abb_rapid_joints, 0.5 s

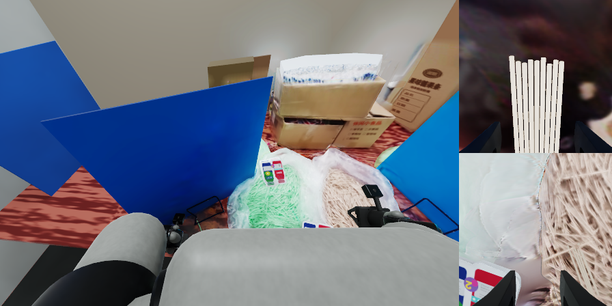R joints 48 25 49 -142 8 60 -43, 309 -420 206, 57 0 -82, -1 -100 -1, 27. L joints 40 33 7 -121 17 66 -3, 249 277 24, 13 -1 -99, -6 -100 0, 44. Torso joints 681. Base. Camera 64 58 792, 70 0 -72, -1 -100 0
T_ROB_R: MoveAbsJ [48.2,24.8,49.1,-141.7,8.4,59.9,-42.8], vmax, fine, tool0;
T_ROB_R: g_MoveTo 26.6;
T_ROB_L: MoveAbsJ [40.3,32.7,6.9,-121.2,17.0,66.0,-2.9], vmax, fine, tool0;
T_ROB_L: g_MoveTo 44.1;
Set_torso [680.9];
Set_base [0.0,0.0,0.0];

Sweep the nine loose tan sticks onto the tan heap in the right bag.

T_ROB_R: g_MoveTo 27.4;
T_ROB_L: MoveAbsJ [39.7,32.7,6.2,-119.2,16.4,64.6,-2.9], vmax, fine, tool0;
T_ROB_L: g_MoveTo 43.7;
